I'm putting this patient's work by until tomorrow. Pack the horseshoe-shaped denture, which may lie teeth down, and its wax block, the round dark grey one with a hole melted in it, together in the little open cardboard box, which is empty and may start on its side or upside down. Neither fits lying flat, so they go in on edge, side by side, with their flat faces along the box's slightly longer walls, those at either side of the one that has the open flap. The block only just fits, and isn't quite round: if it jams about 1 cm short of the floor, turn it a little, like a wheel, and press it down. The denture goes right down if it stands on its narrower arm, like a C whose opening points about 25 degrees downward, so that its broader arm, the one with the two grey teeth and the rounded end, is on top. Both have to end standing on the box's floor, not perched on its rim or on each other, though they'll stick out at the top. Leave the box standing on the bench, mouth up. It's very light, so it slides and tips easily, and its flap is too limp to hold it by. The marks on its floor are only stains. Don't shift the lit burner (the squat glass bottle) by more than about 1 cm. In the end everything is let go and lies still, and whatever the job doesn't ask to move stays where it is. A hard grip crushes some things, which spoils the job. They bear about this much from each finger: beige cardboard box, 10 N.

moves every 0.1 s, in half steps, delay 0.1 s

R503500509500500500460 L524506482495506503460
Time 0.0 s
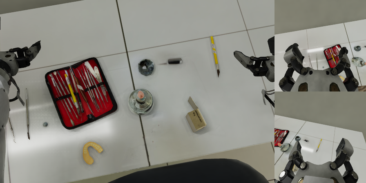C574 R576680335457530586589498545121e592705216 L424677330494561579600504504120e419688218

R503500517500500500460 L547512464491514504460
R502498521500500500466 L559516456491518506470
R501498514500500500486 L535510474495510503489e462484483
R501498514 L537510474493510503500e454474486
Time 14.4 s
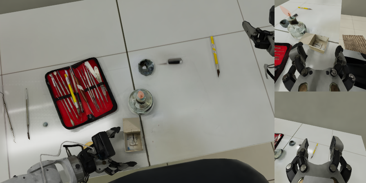C574 R579680351458530586589498545075e595703230 L495734274584532543545501411101e392661215

hold
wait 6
R484512497497494493500 L487474496498500500500
R467522494492488488500 L472448489496498499500
R461526493490486488500 L467436490
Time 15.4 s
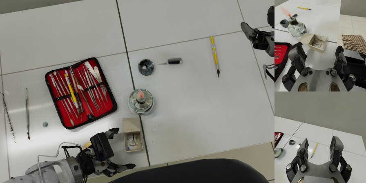C574 R576683350456534583587496548075e595702231 L492730272584533543545499411101e390658213

R453528492490482486500 L474438497486492499500
R445536490487480481500 L479442504472486499500
R441538491485480479500 L484440509470486499500
R441534491487478479500 L486444510470486499500
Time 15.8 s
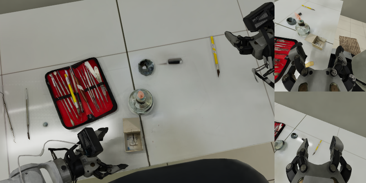C574 R566690348450547573579491560075e598701234 L487720272581541543553483417101e385649206

R441534489487478481500 L490448510472486499495
R441536489485480481500 L490452508472486499495
R441536491485478481500e524476537 L490456510472486499495
R441534491487478481500e527470539 L490458510472486499495
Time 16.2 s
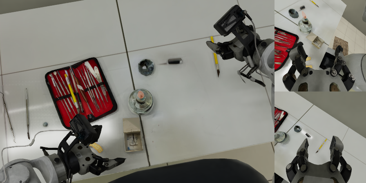C574 R553697346447561559567488573075e599698241 L485711273576550541561464430096e383643203

R447538490487480479500 L492462511472486499495
R441538489487478479500 L494466509472484499495
R441534491487478479500e505468550 L494468509472484499495
R439534491485478481500e507462554 L495468507470486499495
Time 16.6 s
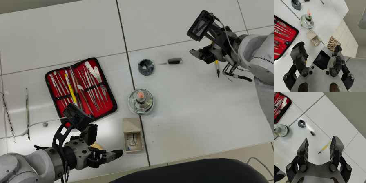C574 R541705344449574545553487583075e600693249 L483706274572559537568448449090e383640202

R447536490485480479500 L494468511470486499495
R445534490487480479500 L496468511472486499495
R439532491487478481500e476468553 L496468509471486501495e502502511
R439534491487478481500e478460557 L496468509471486501495e502504513
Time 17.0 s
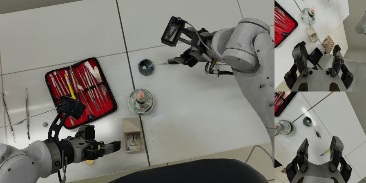C574 R530713341455584529538489592075e597687259 L481700274568567529573438471083e383638204

R446536492487480479500 L496470509472486497495
R443536492485478479500 L496472509470486499495
R460518495492486488500 L496480511484492499495
R466512496494490491500e486466532 L498480510488494500495
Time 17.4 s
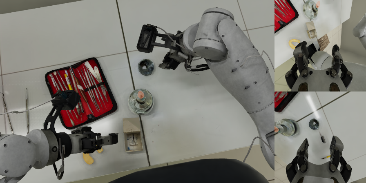C574 R520720340463592516525493597075e590681268 L481696275567571522574434490077e383638207

R467520494492488488500e485458536 L497482504480490498495
R470522497492488486500 L498478510484490499495
R480510498495492493500 L499486508492496501495
R482508499497494495500 L501488506494496499495
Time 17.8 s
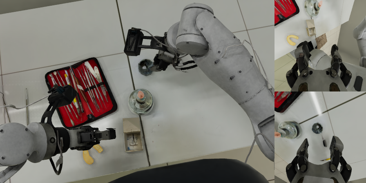C574 R515723339468595509517497598075e586676274 L480693276565574517575433502070e384638209

R482510499497494493500e492468523 L499488504490494498495
R481512494497494493500e493462525 L499488506492496501495
R492508501497494491500 L501490506494498501495
R492508501497496493500 L501490504494498499495
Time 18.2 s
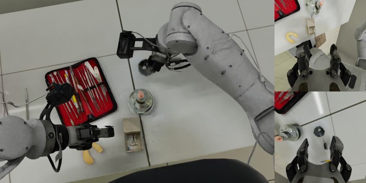C574 R512726338472596505513499599075e583671277 L479692276565575514574434509064e384637210

R486506499497496495500 L499490504494496499495
R488506498497496495500e493470517 L499490504494496499495
R488506498498496498500e497464518 L501490504496498499495
R499502504 L501494504498500500495
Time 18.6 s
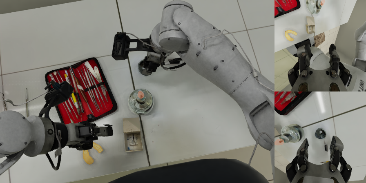C574 R508727337474597502510501599075e580668279 L479691276565575512574434514057e384637211

L501496504500500500495
L502496502500500500495
L502496502500500500495
L504496503500500498495
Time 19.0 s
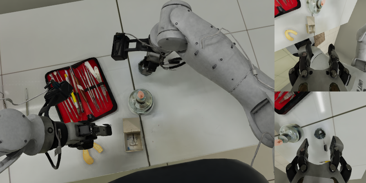C574 R509727338475597502510500599075e580666280 L479691276565575512574434515050e384637211

L504496503500500498495
L502496502500500500495
L502498502500500500495
L502496502502500498495
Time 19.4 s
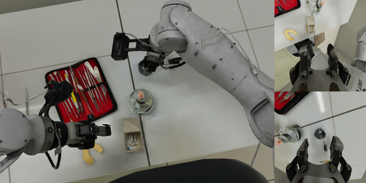C574 R509727338475597502510500599075e580666280 L479691276565575511574434515044e384637211

L502496502
hold
hold
hold
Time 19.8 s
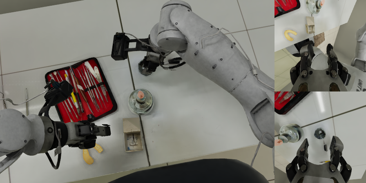C574 R509727338475597502510500599075e580667280 L479690276565575512573434514041e384637211

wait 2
R502522500498506500500
R502540500498514498500
R503544496498512498500
R499536494500506500500e502500500
R501530496e504494503
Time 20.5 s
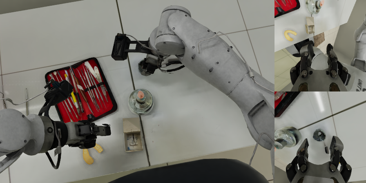C574 R508734338475597504518501598075e580668279 L479690276565575512573434514041e384637211

R506524499
R502514500
R500512500
R498514498
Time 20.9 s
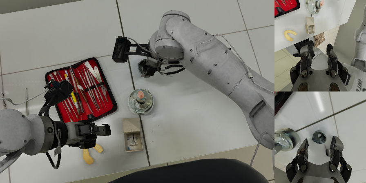C574 R509737338475597505519500598075e580668279 L479690276565575512573434514041e384637211

R501518496
R501518496
R499518496e497494504
R499510496498500500465e499492504
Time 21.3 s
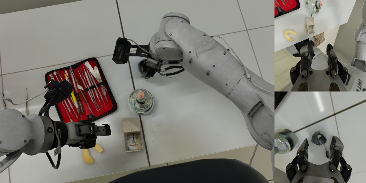C574 R509741338475597504519501598075e580668279 L479690276565575512573434514041e384637211

R502502500500502498465
R502500500500502500478
R500500498500498500490
R500500498500498500490
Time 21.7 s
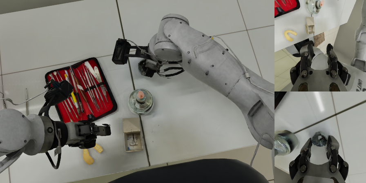C574 R509741338476597504519501598051e580667279 L479690276565575512573434514041e384637211

R500500498500500500490
R500500500
hold
hold
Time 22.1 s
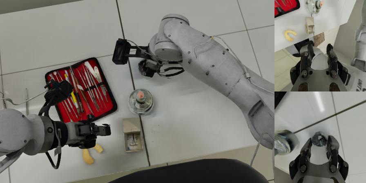C574 R509741338476597504520501598051e581667279 L479690276565575512573434514041e384637211

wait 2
R503472494500498502490
R506442489
R507424493501498504490
R516434478502496513490
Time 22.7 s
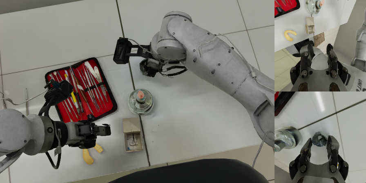C574 R510732336474597503518502598051e586666279 L479690276565575512573434514041e384637211

R529448465501494518490
R538458456501492518490
R537464450501492518490e591484470
R538468446500492520490e590482463
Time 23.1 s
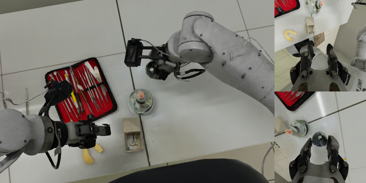C574 R516722327461592502513503599051e600664275 L479690276565575512573434514041e384637211

R544472447501490518490
R528484466500494510490
R519484463499496514490
R512474445500492522490
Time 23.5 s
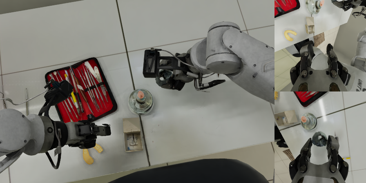C574 R521717319450587500507504600051e614661267 L479690276565575512573434514041e384637211

R520476443500490522490
R505478438500490524490 L506506501
R490480433500490524490 L510512502
R488486443498490520490 L512512500
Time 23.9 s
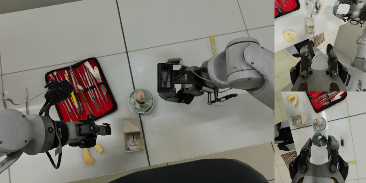C574 R522712306435576496499504600051e623661260 L480691277565575513573433514041e385637212

R475490447498490520490 L510514502
R463492447500490522490 L512514502
R456494441500490522490 L512514502
R453496447498490520490e494530487 L512514500
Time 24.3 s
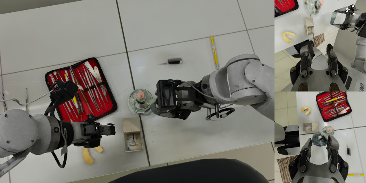C574 R514710296425565491491503600051e626663255 L483693277566574513573433514041e385639214

R446498450499490518490e487536492 L510516502
R445498454499492518490 L510514502
R465498467498496512490 L506510501
R472498475498496510490 L506508499
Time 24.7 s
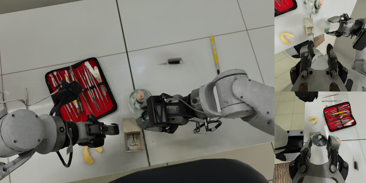C574 R505709287418556487485502599051e624668254 L484695277566575512573433514041e386640215

R472498477500496510490 L506510501
R472500475498496510490 L506510501
R478502478499496508490 L504508501
R483502483499496506490 L504506501
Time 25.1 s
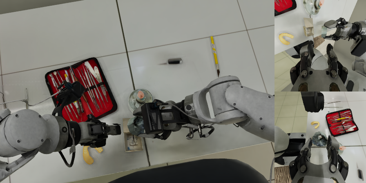C574 R500709283415551484483501598051e623670254 L485696278565575512573433514041e386640216

R486502487 L502506500
R488500488499498504490 L502504500
R488500488 L502504500
R488502488499498504490 L502504500
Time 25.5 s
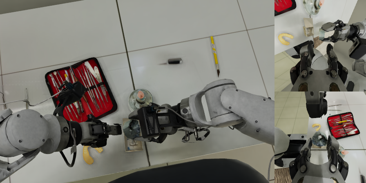C574 R497709281414548483481501598051e621672254 L486697278565575512573433514041e387641217

R488500488 L502506500
R494502491499498504490 L502506500
R497502495 L502504500
R500502498
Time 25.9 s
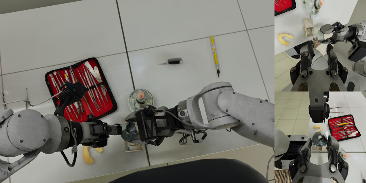C574 R496709280413546483480500598051e621673254 L486697278565575512573433514041e387641217

R500500498
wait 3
L510514502
L518526503
L518526501
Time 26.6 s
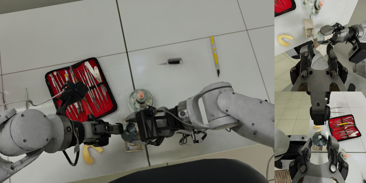C574 R496709280413546482480500598051e621673254 L488700278565575513573434514041e388642219

L516520501
L514516502
L512514500
L508508501
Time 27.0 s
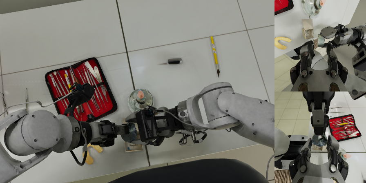C574 R496709280413546482480500598051e621673254 L490704279565575512573434514041e389644221

L508508501
L510508502
L510510500
L510510502
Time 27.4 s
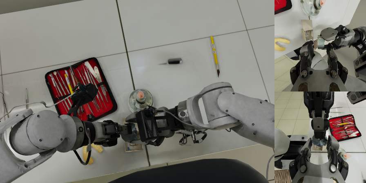C574 R496709280413546482480500598051e621673254 L492705279565575512573434514041e390646223

L506508501
L502502500500500502465
L500500500500500502465
L502498500500500500478
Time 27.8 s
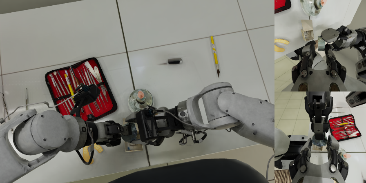C574 R496709280413546482480500598051e621673254 L493707279565575512574434514018e391646223

L500498500500500500489
L500498500500500500489
L500498500500500500489
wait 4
R500500500500500498514
R500500500500500498512
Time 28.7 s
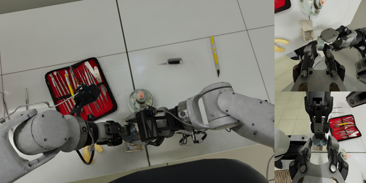C574 R496709280413547482480500598054e621673254 L493706279565575512574434515018e391646224

R498500500500500500509
hold
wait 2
R517492505
R535482508
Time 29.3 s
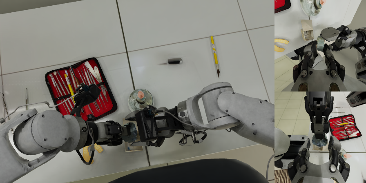C574 R497708279413546482480501598062e622671253 L493706279565575512574434515018e391646224

R552472513 L504508499506500513490
R560466515 L507516493509498528490
R541478511 L512508490507500519490
R542480514501504496500 L512506490506502513490
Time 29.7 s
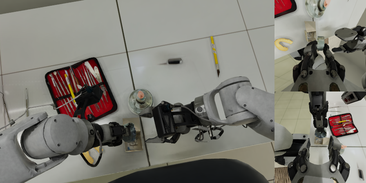C574 R507703282413547482480501598062e629665250 L494708278555582516581443513018e393646228

R555474512499506494500 L505512495507500519490
R567472520500508490500 L512512490506500521490e522486538
R543482512501504494500 L509506494506500513490e515478531
R542484514500506488500 L505508493505502515490
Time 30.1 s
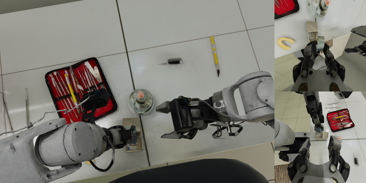C574 R517699284415550485484503599062e634657246 L495710277544587521588453511018e397644234

R559482513495512481500 L505512495506500523490
R561478521497514481500 L512512490506500521490
R554484518499512482500 L505510495510502522490
R546486514499512482500 L503510494508502522490e548430551
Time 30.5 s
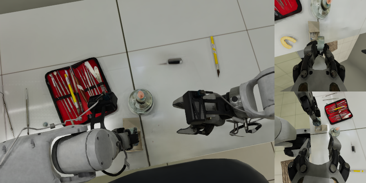C574 R528696287421561490493508599062e638650242 L496712276530592525593466511018e403637242

R538488513499510486500 L503508494507502519490e547442545
R530488512500508490500 L500506498505502515490
R523492508499506492500 L502506498504500511490
R511494504 L505510497505498517490e555462534
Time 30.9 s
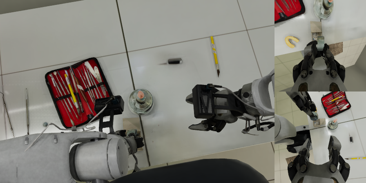C574 R535695289427567493500510599062e640646239 L497713275520594528596476510018e412628250

R504496503 L505512495508500524490e573452544
L504510499510502524490
L505512497508500522490
L507512497507500519490e579464526
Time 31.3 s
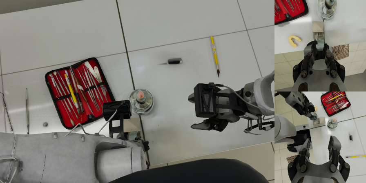C574 R535694289427568493500510600062e640645239 L498715274505594533599491511018e425621256

L507510497507500519490e588452522
L502506502509500518490
L501502504504502509490
Le514488501
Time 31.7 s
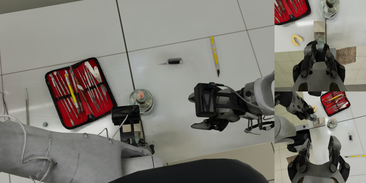C574 R535694289427568494500510600062e640645239 L499717273495593537599501511018e436616260

Le508490499
hold
hold
hold
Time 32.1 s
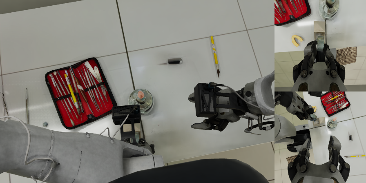C574 R535694289427568494500510600062e640645239 L499717273495593537599501511018e438615260

L499516508
L499528514502504500490
L499534508e528492503
L498534502e538480503
L497528508
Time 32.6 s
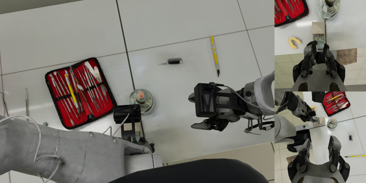C574 R535694289427568494500510600062e640645239 L499722275496593537600500509018e441615261

L497528504
L500520498e533482500
L500518498e541474497
L499514506
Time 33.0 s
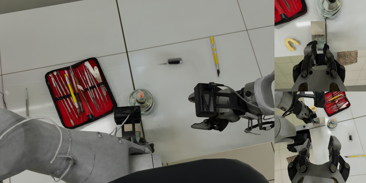C574 R535694289427568494500510600062e640645239 L500727276496593537600500509018e446614261

L500516502
L502512498
L502512498e525490498
L504514501e529490499
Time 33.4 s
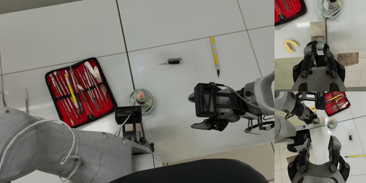C574 R535694289427568494500510600062e640645239 L500730276496593537600500509018e451613261

L500514502
L500514500
L502510498
L502504500
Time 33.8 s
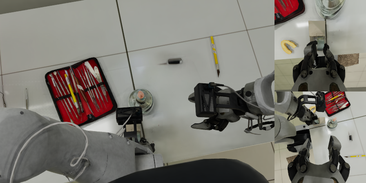C574 R535694289427568494500510600062e640645239 L500732276496593538600501509018e453613261

hold
hold
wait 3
L500502498498502500514
L500502498498502500509
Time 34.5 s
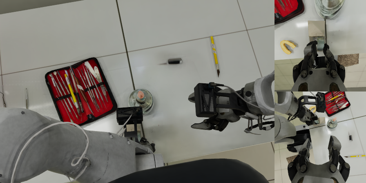C574 R535694289427568494500510600062e640645239 L501732276496593537600501508020e453613261

L498500500500500500506
hold
hold
hold
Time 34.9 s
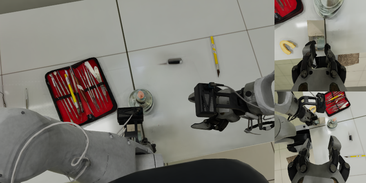C574 R535694289427568494500510600062e640645239 L501732276496593537600501508027e453612261

L498486502
L498472500
L500456502
L502448502
L501426504e495432473
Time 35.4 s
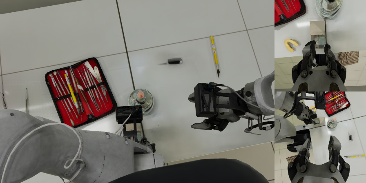C574 R535694289427568494500510600062e640645239 L500725276496593537600501508027e451606259

L502408502e493414462
L503436507
L503476507
hold
